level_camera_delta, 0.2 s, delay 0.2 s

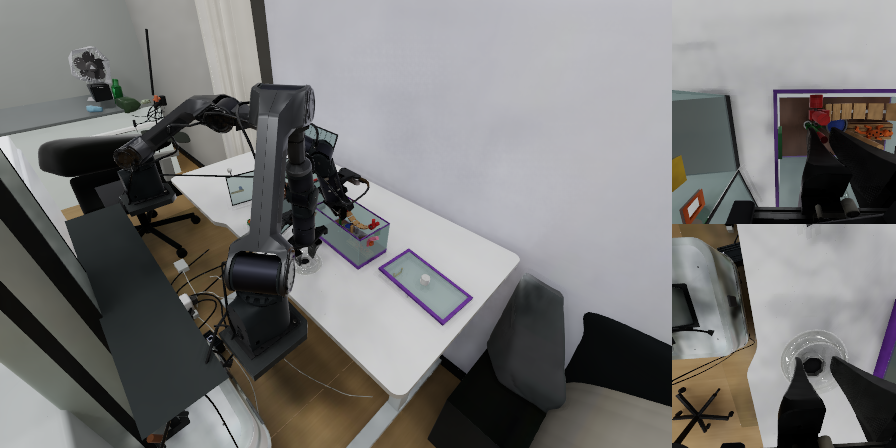R -87 621 646, -4 100 6, 78 -1 63, 38. L 17 571 788, 25 96 14, 64 -5 -77, 21. Camera 653, 0 61 79, 100 0 0

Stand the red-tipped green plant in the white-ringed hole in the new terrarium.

R500500500500500500499 L500500500500500500479
